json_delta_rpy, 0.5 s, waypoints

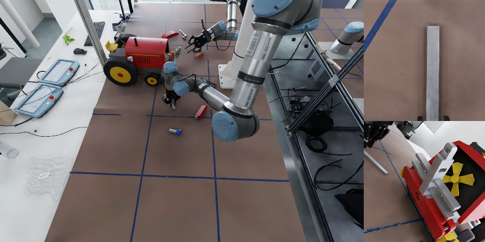R 377 -114 155, 82 46 -34, 56 -49 67, 30. L 467 319 41, 0 -1 -100, -86 -52 1, 28. Camera 375 1114 1009, 2 -56 -83, -100 -3 0

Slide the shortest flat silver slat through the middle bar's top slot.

{"right": {"position": {"x": 0.1, "y": 0.0, "z": 0.0}, "rotation": {"roll": 0.0, "pitch": 0.0, "yaw": -0.1}}, "left": {"position": {"x": -1.8, "y": 2.0, "z": -5.0}, "rotation": {"roll": -0.1, "pitch": 0.4, "yaw": 0.3}}}
